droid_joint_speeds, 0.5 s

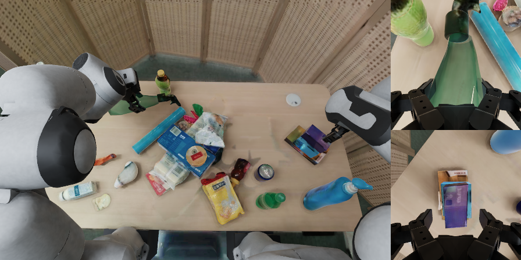R joints 7 -2 -38 -138 -2 136 62, 419 -500 201, 0 -1 -100, -70 72 0, 72. L joints 1 22 3 -124 -39 145 63, 578 246 93, 11 -34 -93, -95 -31 0, 63. Camera 119 -13 920, 37 2 -93, 4 -100 0

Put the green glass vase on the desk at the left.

[0.00, 0.00, 0.00, 0.00, 0.00, 0.00, 0.00, 0.15, 0.14, -0.18, 0.07, -0.30, -0.12, 0.08, 0.14, 0.72]
